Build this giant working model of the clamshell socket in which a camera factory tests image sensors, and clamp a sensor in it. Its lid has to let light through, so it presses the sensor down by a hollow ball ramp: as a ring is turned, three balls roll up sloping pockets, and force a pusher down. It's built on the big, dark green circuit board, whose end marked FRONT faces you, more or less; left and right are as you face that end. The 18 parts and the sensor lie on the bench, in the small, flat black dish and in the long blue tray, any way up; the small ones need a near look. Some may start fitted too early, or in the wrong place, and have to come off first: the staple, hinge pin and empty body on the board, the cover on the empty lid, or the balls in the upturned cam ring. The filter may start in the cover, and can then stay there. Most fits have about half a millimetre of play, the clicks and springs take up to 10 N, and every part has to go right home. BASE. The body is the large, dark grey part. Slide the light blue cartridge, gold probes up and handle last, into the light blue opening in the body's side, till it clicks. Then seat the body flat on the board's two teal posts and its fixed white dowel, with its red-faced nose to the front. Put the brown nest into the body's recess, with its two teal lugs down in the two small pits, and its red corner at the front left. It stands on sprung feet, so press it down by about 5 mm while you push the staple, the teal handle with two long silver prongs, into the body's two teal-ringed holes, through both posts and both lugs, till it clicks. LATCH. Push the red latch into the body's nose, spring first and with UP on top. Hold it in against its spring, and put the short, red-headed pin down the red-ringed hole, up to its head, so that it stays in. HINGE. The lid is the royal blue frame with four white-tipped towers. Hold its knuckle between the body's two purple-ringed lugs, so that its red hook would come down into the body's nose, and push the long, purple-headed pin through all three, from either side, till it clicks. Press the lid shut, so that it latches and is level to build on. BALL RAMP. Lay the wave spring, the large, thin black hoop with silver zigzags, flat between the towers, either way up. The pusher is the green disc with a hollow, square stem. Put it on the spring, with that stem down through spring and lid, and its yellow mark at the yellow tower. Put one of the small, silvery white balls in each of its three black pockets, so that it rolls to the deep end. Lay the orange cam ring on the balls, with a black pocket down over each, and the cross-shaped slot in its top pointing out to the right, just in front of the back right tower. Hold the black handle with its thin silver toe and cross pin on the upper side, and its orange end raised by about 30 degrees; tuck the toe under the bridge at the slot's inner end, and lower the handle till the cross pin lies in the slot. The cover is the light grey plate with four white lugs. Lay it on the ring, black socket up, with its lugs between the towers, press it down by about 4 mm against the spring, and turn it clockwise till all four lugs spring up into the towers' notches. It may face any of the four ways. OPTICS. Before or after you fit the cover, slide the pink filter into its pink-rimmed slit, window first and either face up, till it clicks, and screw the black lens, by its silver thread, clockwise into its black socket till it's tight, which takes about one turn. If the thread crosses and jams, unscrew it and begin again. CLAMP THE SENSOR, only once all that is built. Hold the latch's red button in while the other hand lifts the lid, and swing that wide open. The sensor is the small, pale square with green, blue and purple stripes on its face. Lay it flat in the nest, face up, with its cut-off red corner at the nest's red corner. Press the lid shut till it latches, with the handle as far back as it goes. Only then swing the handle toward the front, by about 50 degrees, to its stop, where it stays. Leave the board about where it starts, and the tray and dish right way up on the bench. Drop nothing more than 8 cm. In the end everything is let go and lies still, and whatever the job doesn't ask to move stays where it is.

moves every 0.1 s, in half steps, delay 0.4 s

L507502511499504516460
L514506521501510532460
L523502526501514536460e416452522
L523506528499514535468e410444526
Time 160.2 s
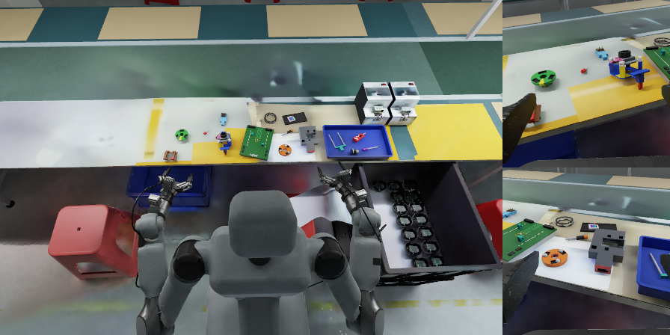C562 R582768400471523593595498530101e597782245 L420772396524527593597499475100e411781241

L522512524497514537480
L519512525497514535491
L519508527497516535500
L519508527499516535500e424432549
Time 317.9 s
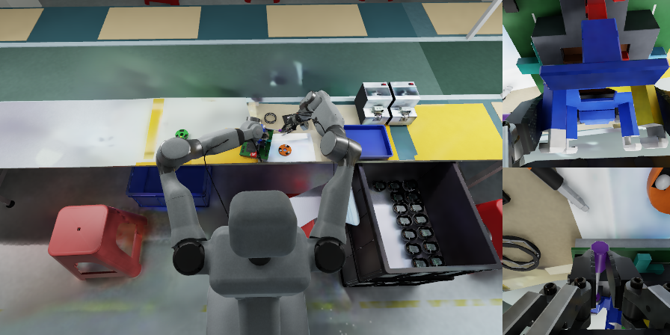C562 R537799467451587511481501402013e576699374 L507797460512583555402501519076e426706373

R497500501501496503490
R493500502503492505490
R497504501
R498504499
hold
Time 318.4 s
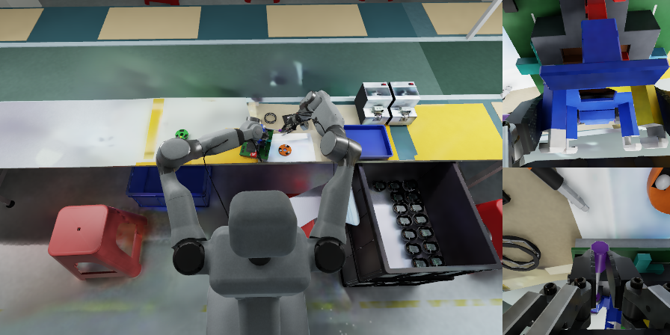C562 R537798467451586510481501402013e576699374 L507798460512583555402501519076e426707373

hold
hold
R496502499496498499490
R494502498494498500490
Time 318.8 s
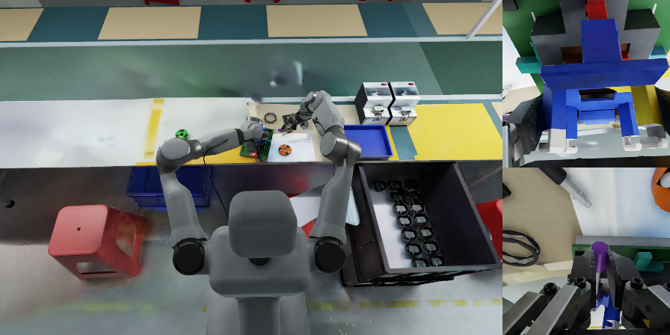C562 R536798468449585510484502401013e576700375 L507797461512583555402501519076e426707373

R495502503
hold
R496500499
R494498498
R492498500
R492500500
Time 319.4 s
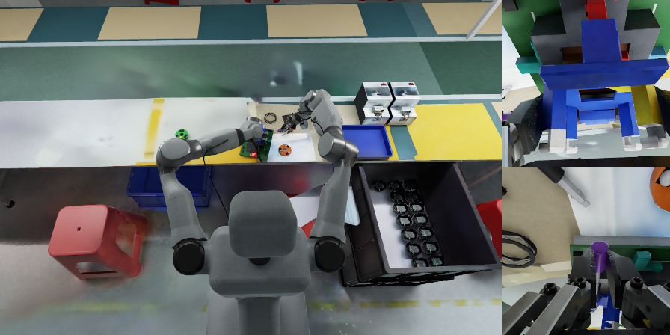C562 R536799468449586508485500401013e575703375 L507797461512583555402501519076e426707373

R492500500
R490500499
R483500501
R477500501e502506501
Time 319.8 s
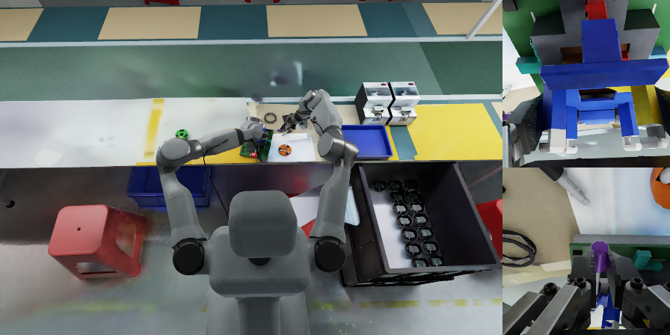C562 R535799468449586508484499401013e575703375 L507797461512583555402501519076e426707373

R475500500e502506501
R473498500
R475500500
R472500502
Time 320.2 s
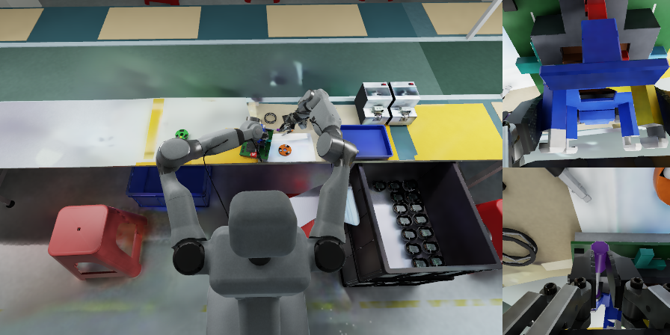C562 R534799468449586508484500401013e574703376 L507797461512583555402501519076e426707373

R466500502
R460498502
R500500500500500500490
R500500500
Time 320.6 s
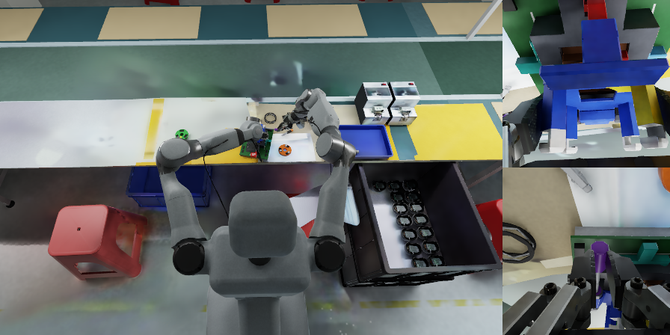C562 R532799469450586508484499401013e574704376 L507797461512583555402501519076e426707373

R496500501
R496498501
R496498501
R497496495
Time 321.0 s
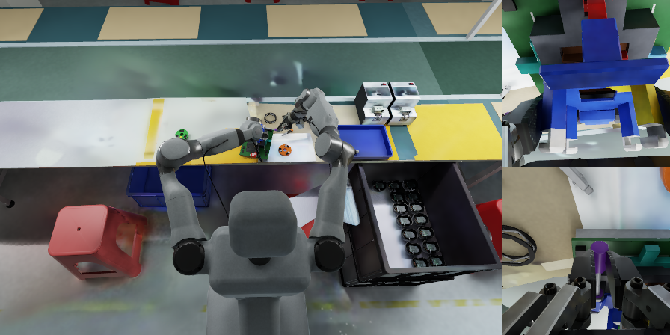C562 R532799469451587508483499401013e573705376 L507797461512583555402501519076e426707373

R499492491501498503490
R498492493
R499494496
R497496497
R497496497
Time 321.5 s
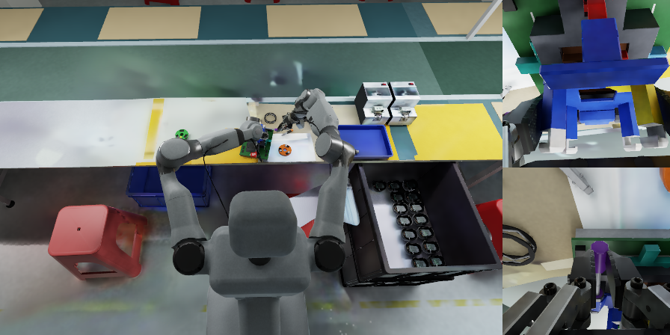C562 R532799469450586508483500401013e573704376 L507797461512583555402501519076e426707373

R497496497
R499496497
R499498497
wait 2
L501500498499500502490
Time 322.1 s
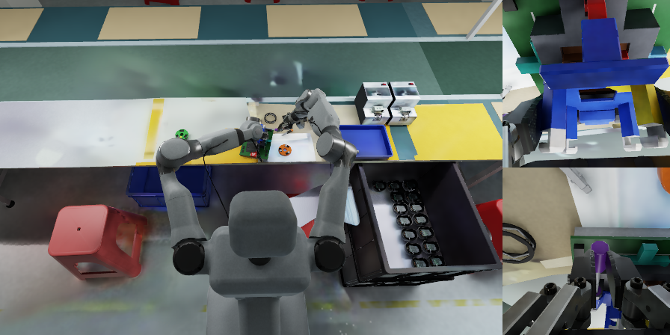C562 R532799469450586508484500401013e574703376 L507797461512583555402501519076e426707373

hold
hold
hold
hold
hold
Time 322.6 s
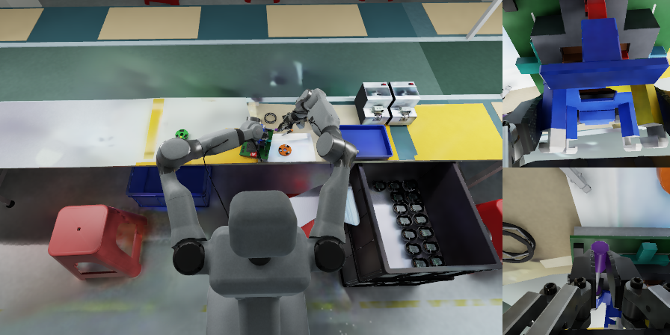C562 R532799468450586508484500401013e574703376 L507797460511583555402501519076e426707373

R496500499
R492498498
R490498497
R488498498
R484500499
R477500501
R470500503
R466500502e497508501
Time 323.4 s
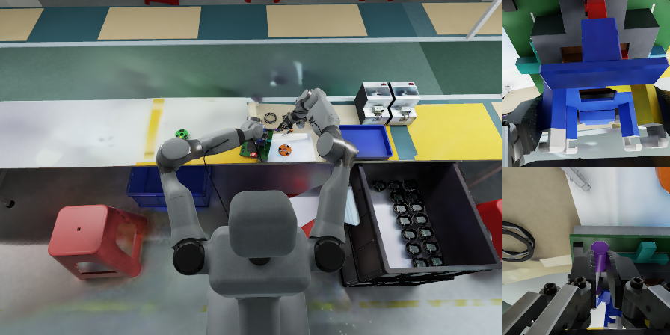C562 R532798468450586508484500401013e574703376 L507797460511583555402501519076e426707373

R470500503e499508502
R472502502
R470502503501500504490
R465502504
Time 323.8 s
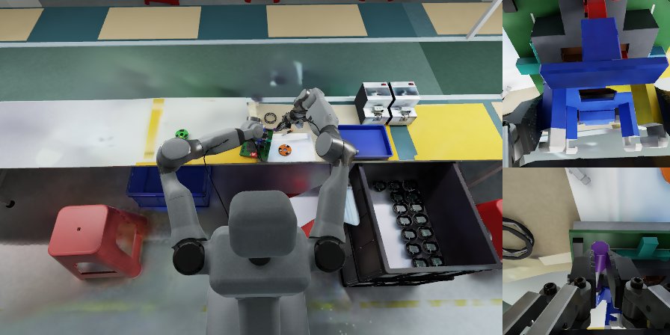C562 R529798469450586508484500401013e573703376 L507797460511583555402500519076e426707373

R461500505
R463500503
R463500503
R461498505
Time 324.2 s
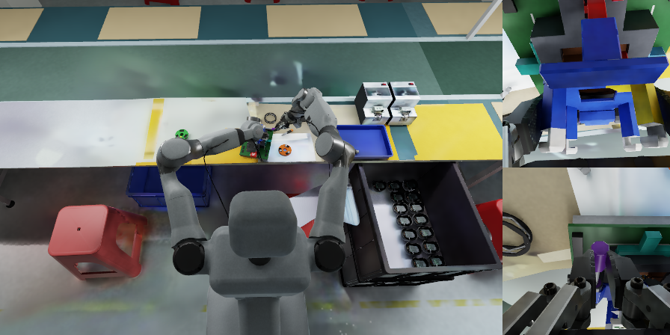C562 R527798469450586508483499401013e573705376 L506797460511583555402500519076e426707373

R459498504
R463498503
R462498501
R460496500e497506501
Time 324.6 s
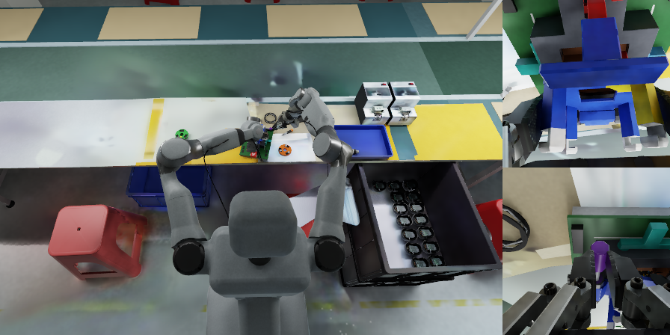C562 R524798470450586508483499401013e571705377 L506797460511583555402500519076e426707373

R463496497e500506500
R459494498
R468496496
R472496495
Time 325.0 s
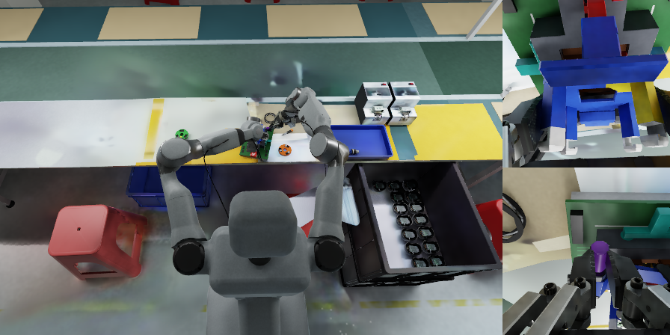C562 R520798471450586508483500401013e569706377 L506797460511583555402500519076e426707373

R472496495
R476496497
R482498497
R488500498
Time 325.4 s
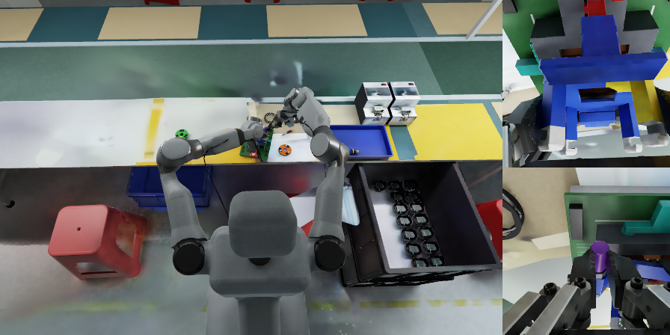C562 R519798471450586509482500402013e569707377 L506798460511583555402500519076e426707373

R492500498
R496502499
R496502499
R496502499e509506499
R494502498e509506499
R494500498
R494500498
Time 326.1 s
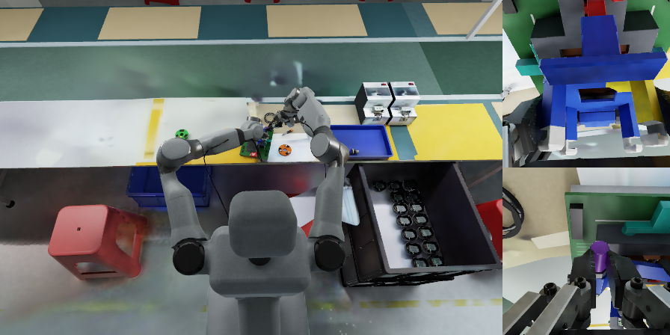C562 R519798471449586508483500401013e570708377 L507798460511583555402500519076e426707373

R494502498
R496502499
R496502499
R496502499500500500514
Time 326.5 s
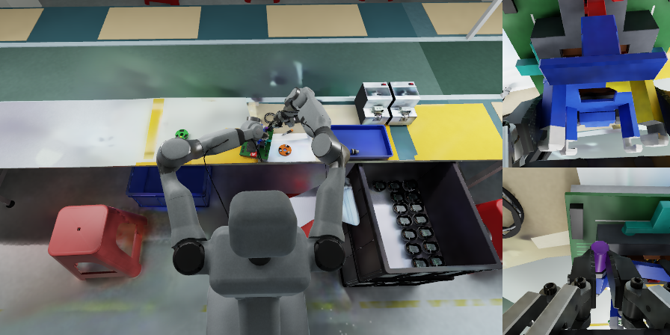C562 R519798471449586508484500401013e571709377 L507798460511583555402500519076e426707373

R496502499500500500508
R496502499500500500505
R505502504
R505502504
R506502502
R513488500 L500500500504502501490
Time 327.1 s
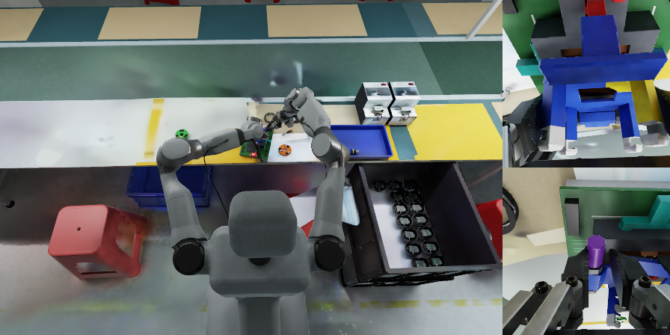C562 R517798470448585508484499401021e571708377 L507798460511583555402501519076e426707373

R519476500 L500502500506500500490
R519472500 L500504500
R517478499 L498504499504500499490
R513484498
R513486500 L498504499503500499490
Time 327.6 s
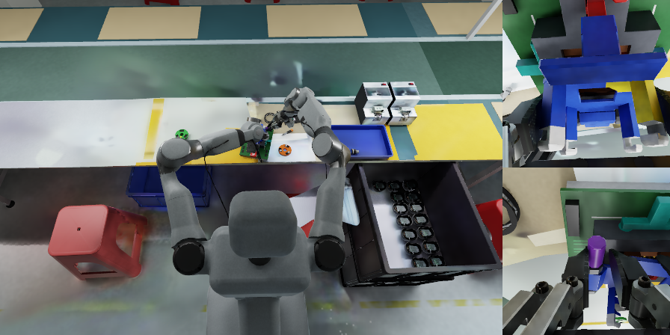C562 R518797470448585508484499401021e571708377 L507798460511582556402500519076e426707373

R513488500 L497504501504500499490e490516499
R513488500 Le490516499
R513488500
R511492499 L498502499503500499490
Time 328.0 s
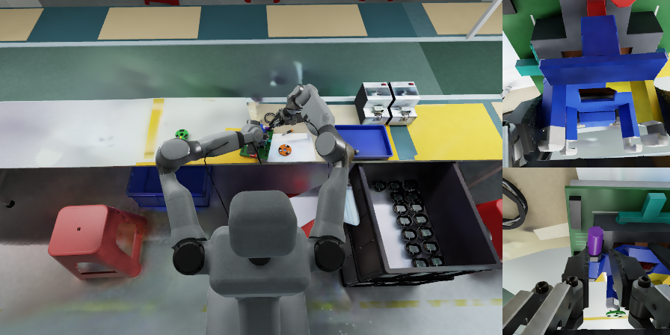C562 R521792470448585508484500401021e573705376 L507798460511581558402500519076e425708373

R508496500
R506500500
R506500500
R506500500
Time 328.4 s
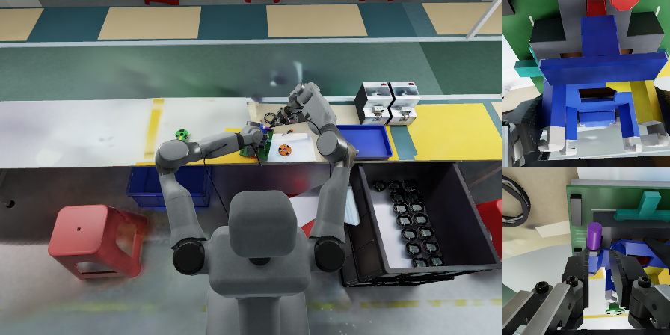C562 R522790470448585508484500401021e574703376 L507798460512580559402500519076e424710372

R506500502
R504500501
hold
hold
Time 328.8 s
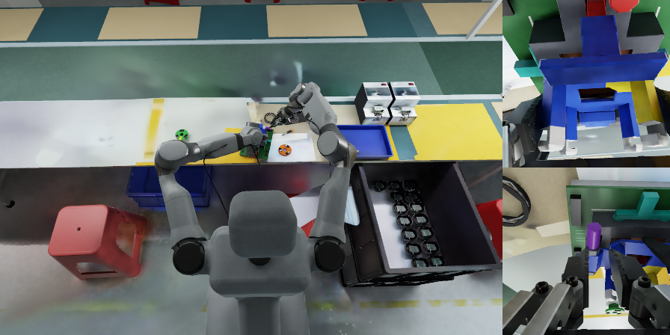C562 R522789470448585508484499401021e574703376 L507798460512579560402501519076e424710372

hold
L500500500500500500514
L500500500500500500508
L500500500500500500505
hold
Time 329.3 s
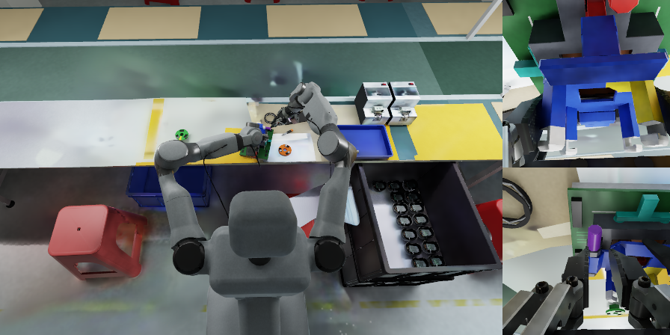C562 R523790470448585508484500401021e574703376 L507799460512579560402501519076e423710372

hold
hold
L494466473
L488432446503500499500
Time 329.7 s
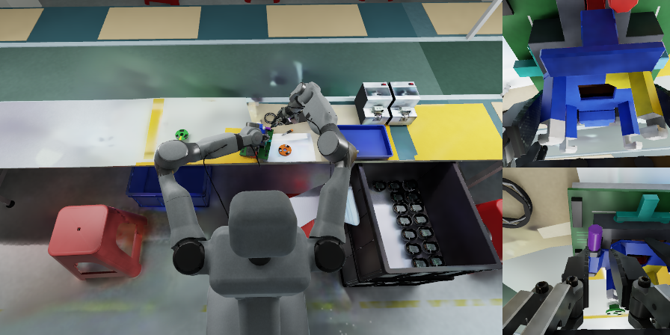C562 R523789470448585508484500401021e574703376 L507798460512579560402501519083e422709372

L491410436508504496500
L491414430509504497500
L486422424509504497500
L487424421508506496500
L480430416508504496500
L478432416510504495500e445460447
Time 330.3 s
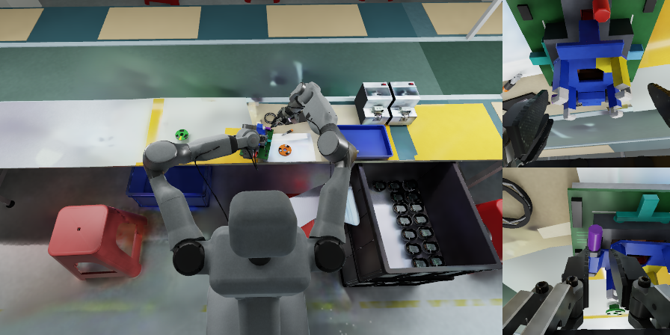C562 R523790470448585508484500401021e575703376 L503786451513577562402501519083e414704367

L481488448513504498500e462486467
L479538487515502500500
L488572511508500500500
L498568533506498500500
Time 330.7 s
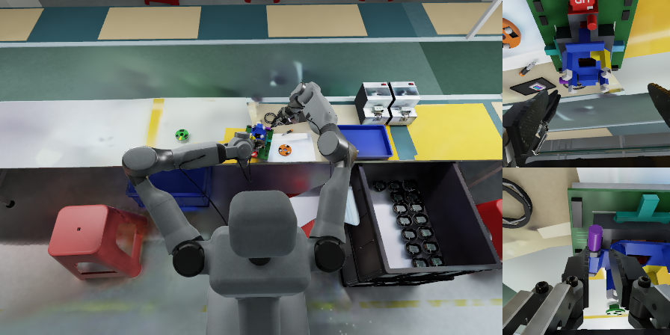C562 R523790470448585508484500401021e575703376 L498771435516573567402503520083e403698359

L503560543504498499500
L502556549504498499500
L502554553506498502500
L503554551506498502500
